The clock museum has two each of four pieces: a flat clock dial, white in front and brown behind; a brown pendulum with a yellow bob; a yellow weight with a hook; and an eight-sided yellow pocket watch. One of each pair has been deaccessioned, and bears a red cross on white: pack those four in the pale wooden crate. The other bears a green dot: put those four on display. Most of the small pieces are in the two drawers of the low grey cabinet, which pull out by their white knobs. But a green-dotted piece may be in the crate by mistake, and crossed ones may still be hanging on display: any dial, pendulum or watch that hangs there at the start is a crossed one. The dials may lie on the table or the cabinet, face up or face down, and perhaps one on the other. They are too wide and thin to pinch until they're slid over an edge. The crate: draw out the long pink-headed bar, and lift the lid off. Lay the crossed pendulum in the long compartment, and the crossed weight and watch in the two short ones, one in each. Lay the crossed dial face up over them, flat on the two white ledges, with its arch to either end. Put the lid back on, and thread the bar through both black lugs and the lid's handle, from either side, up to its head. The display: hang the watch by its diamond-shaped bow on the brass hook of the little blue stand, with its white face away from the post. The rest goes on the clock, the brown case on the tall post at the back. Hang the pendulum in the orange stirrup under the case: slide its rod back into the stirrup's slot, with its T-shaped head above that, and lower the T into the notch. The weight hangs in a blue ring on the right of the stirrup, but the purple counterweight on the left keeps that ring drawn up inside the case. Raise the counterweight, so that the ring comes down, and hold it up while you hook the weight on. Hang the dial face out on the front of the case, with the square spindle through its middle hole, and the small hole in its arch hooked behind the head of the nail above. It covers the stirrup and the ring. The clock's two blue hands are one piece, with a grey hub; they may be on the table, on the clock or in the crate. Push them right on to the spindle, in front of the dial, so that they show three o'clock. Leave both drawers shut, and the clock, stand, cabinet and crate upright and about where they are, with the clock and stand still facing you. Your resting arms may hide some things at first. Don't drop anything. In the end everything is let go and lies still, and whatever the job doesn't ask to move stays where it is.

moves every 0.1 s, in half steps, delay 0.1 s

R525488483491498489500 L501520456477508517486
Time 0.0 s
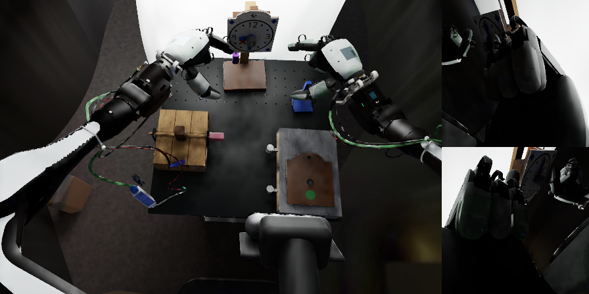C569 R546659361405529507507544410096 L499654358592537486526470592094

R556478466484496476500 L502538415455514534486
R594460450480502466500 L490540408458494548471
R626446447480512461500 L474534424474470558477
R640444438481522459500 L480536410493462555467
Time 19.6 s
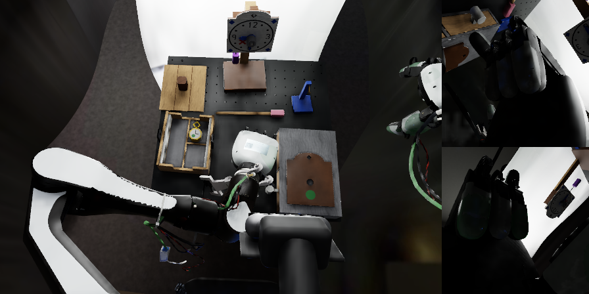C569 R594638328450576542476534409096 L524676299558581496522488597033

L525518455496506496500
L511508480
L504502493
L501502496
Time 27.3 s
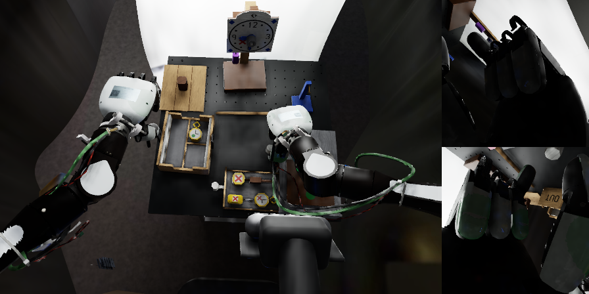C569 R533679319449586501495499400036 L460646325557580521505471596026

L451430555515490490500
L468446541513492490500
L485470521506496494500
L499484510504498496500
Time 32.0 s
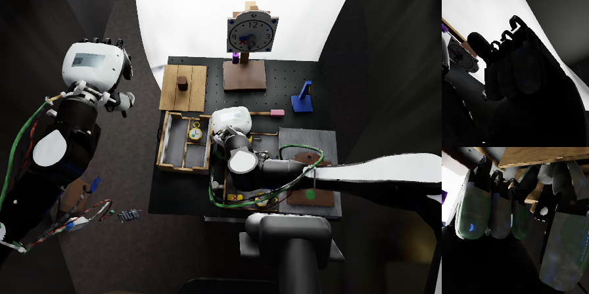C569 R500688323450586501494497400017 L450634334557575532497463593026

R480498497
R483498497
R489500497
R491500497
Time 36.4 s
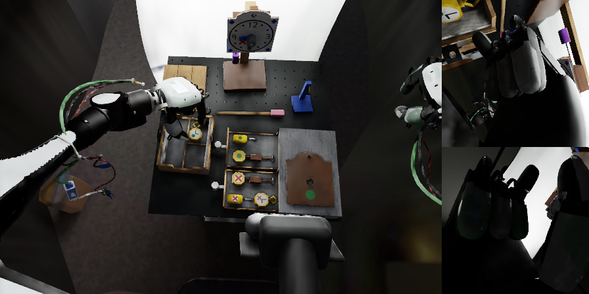C569 R596639329450576541476533409025 L480678331553567449568502573043

hold
hold
hold
L501512499500506497500
L503524497500510497500
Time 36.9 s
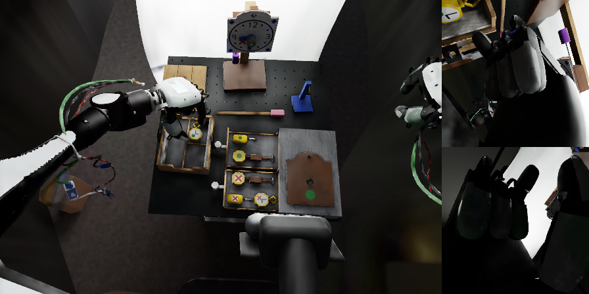C569 R596639329450576541476533409025 L480678331553567449568501573043

L501532496499510499500
L504532493496510499500
L507526493497508497500
L504522496499506499500
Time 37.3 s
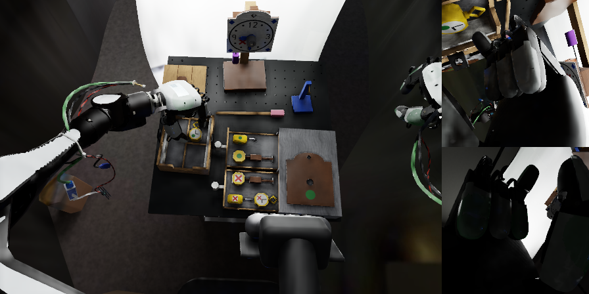C569 R596639329450576541476533409025 L480682331551567446573500569043

L503520494499506499500
L501518496499506499500
L501520496499506499500
L501516496
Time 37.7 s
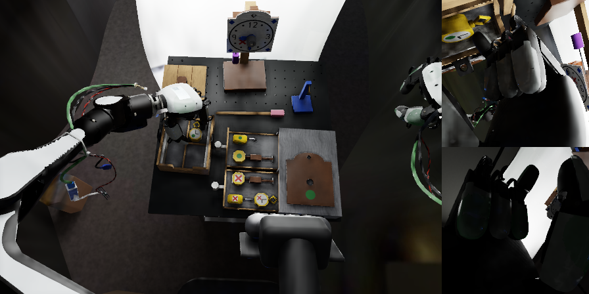C569 R596639329450576541476533409025 L481685330550566444575499566043

L503512497497502500460
L503508497499502501460
L506506500500500500469
L503508497500502500471
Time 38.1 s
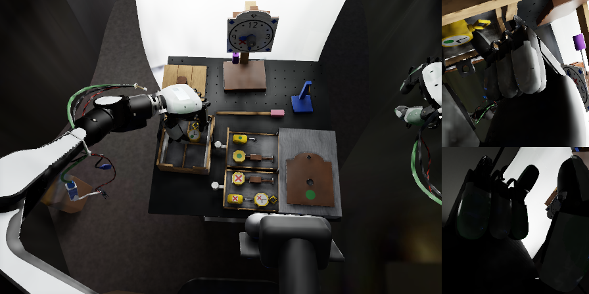C569 R596639329450576541476533409025 L481686330550565443576499565033

L503508497499502501471
L501508496499500501471
L500506497
L499506499
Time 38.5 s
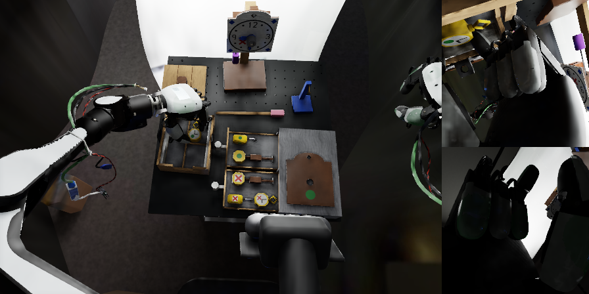C569 R596639329450576541476533409025 L481686330550565443576498565033

L499506499
L499506499
L499506499
L499506499
L499506499
L499506499
L499486499
L499468499
L506442503508504500490
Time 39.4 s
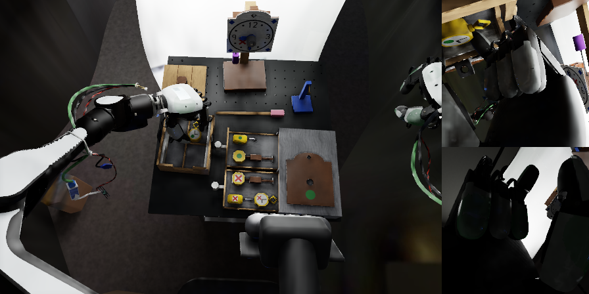C569 R596639329450576541476533409025 L481686330549566442576500565033

L514418511517504497490
L544404524541508493490
L567406535561512493490
L598426526564516493490
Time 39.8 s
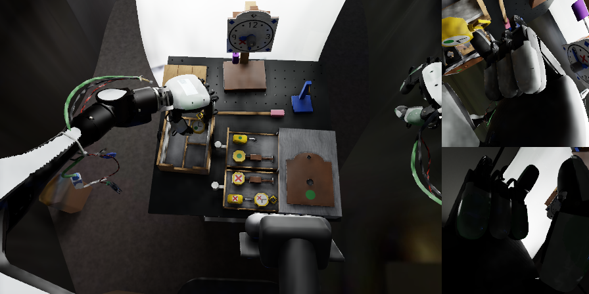C569 R596639329450576541476533409025 L485675333542579455580490559033

L618446520564518493490
L636476510555518493490
L646498503545518494490
L653518496537518494490
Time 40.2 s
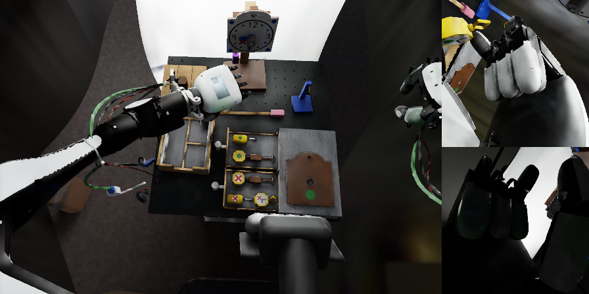C569 R596639329450576541476533409025 L505666341539592492585467540033

L653532493534518494490
L656540493530518493490
L654540498527516493490
L648540498525514494490
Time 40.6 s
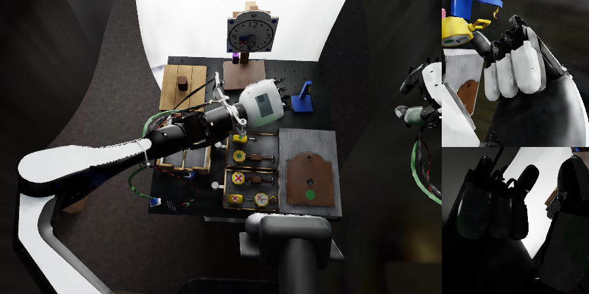C569 R596639329450576541476533409025 L530672343538591514589460521033

L643540498524512493490
L617532503518510493490
L593524511513508493490
L557510519508504494490
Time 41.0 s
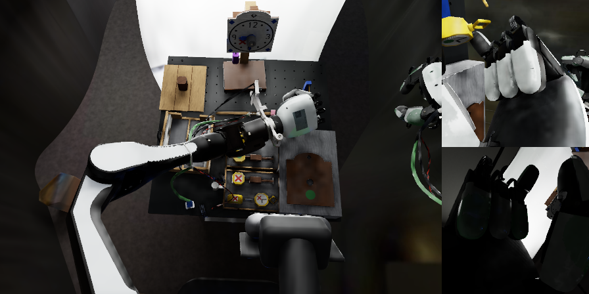C569 R596639329450576541476533409025 L552679344540588526590457507033

L524500527503500494490
L506494523
L499488518
L497486511
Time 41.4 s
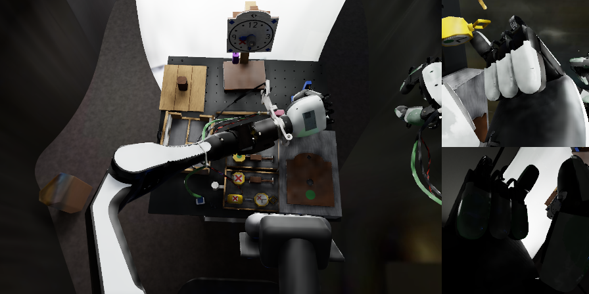C569 R596639329450576541476533409025 L557682347540587528590457505033

L496486510
L497488509
L497490509
L499492507
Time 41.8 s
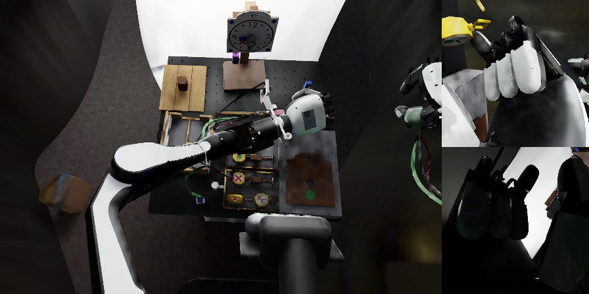C569 R596639329450576541476533409025 L557681347541587528589456505033

L499494504
L500494503
hold
hold
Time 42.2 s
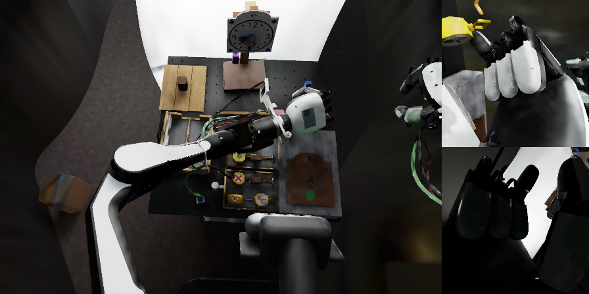C569 R596639329450576541476533409025 L557681347542586528589455505033

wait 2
L499496501
L500494503500498500490
L499492504
L499494501500498500490
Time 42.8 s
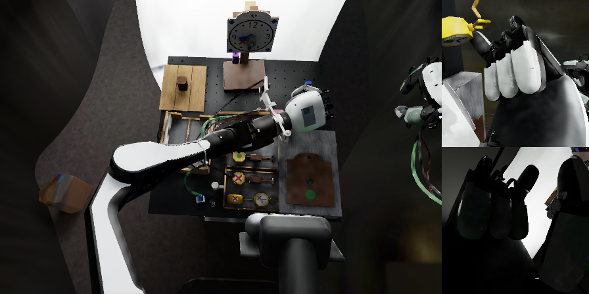C569 R596639329450576541476533409025 L556680348542586529589454506033

hold
hold
hold
hold
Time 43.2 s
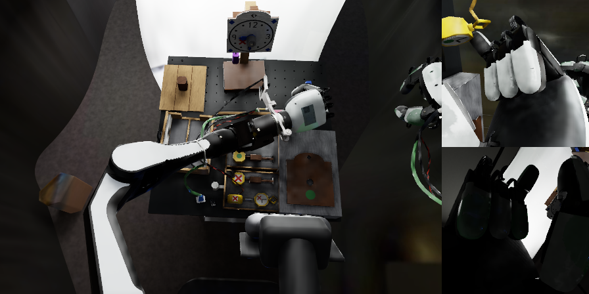C569 R596639329450576541476533409025 L556679348542586529589454507033

L500502503
L500504508
L500508511
L500510514
L501506507
L503508506
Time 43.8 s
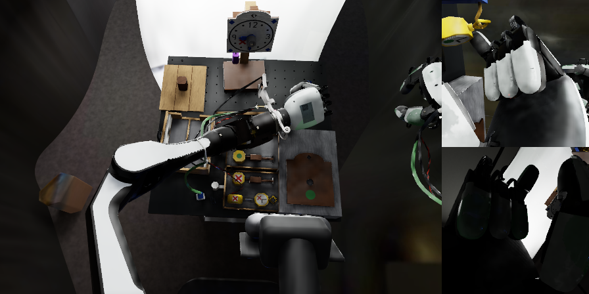C569 R596639329450576541476533409025 L556680351542586529589455507033

L503512506
L500518506
L499520501
L499520499
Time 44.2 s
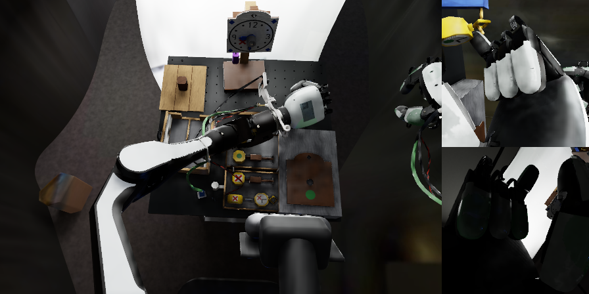C569 R596639329450576541476533409026 L556680352542586530588454507033

L499520496
L500514494
L500512494
L499512496
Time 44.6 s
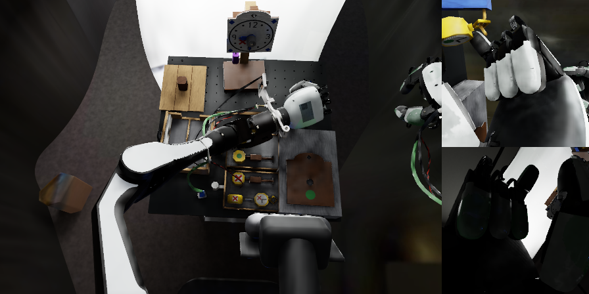C569 R596639329450576541476533409026 L556681352543585530588453506033

L499512496
L499512496
L499512496
L499510496
L499508499
L500500500500500500490
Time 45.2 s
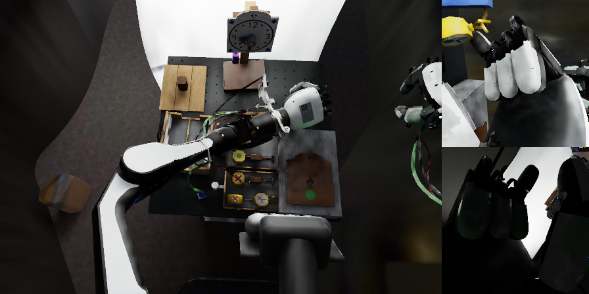C569 R596639329450576541476533409026 L557682352543585530588453506033

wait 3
L500500500500500500519
L500500500500500500519
L500500500500500500516
L501496501501500499510
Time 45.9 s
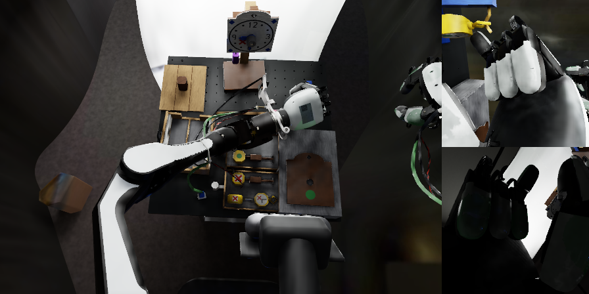C569 R596639329450576541476533409026 L556683352542586530589454506037

L501492501501500499507
L501492501501500499506
L501494501501500499505
L500496503501500499505
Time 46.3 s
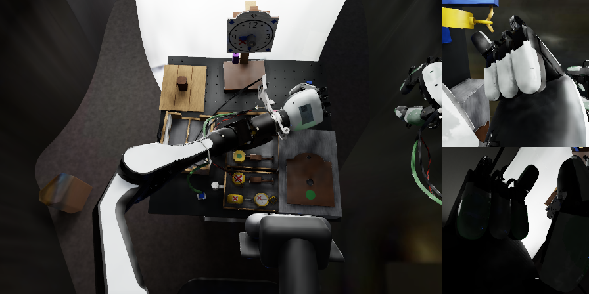C569 R596639329450576541476533409026 L556683352542586529589454507041

L493480496500500500505
L484464490500500500505
L474454478496494499500
L464450473490486499500
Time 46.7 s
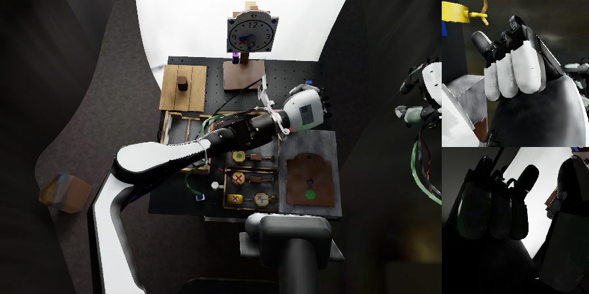C569 R596639329450576541476533409026 L555680350542586529589454508041

L459466456480478500500
L459478445475472503500
L463486435470472502500
L470486431470472499500
